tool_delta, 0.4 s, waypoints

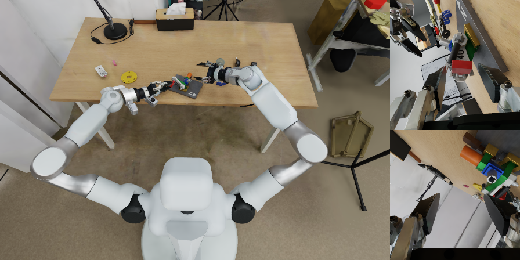R 13 759 741, -76 39 51, -28 52 -81, 59. L -119 818 700, 84 20 51, -31 94 14, 42. Camera 877, 1 88 48, 100 -1 0

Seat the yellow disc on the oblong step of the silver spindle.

R498502490507498535501 L491503465492498503501
